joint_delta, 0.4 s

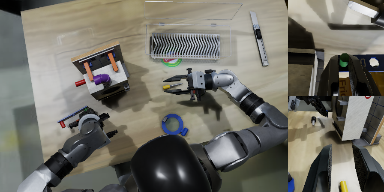R joints 6 -60 13 -6 47 -23 52, 219 -122 97, 39 91 -14, 92 -38 9, 25. L joints -72 74 -83 -37 53 -4 -66, 267 132 49, 53 1 -85, -3 100 0, 10. Camera 100 19 931, 15 -8 -99, -46 -89 0

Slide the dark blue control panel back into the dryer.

R508492500497519517500499 L494473493519525476510490
